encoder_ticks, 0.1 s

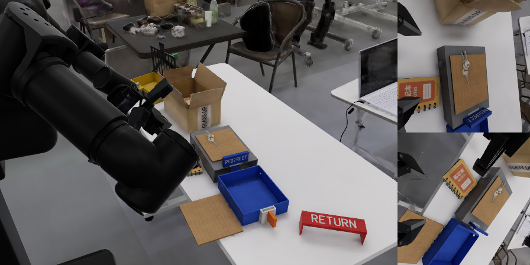R joints -55 -52 112 -136 -75 19 -77, 275 -107 92, 68 9 -73, 46 -82 33, 66. L joints -32 42 -76 -120 81 16 70, 368 56 85, 66 -11 -75, -17 -99 0, 95. Camera 39 -869 761, 34 75 -56, 91 -42 0
1422,1457,3317,506,1199,2264,1170,66,1682,2527,1183,683,2968,2233,2846,95

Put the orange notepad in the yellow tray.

1431,1419,3349,490,1306,2294,1205,60,1704,2453,1184,739,2948,2241,2859,102
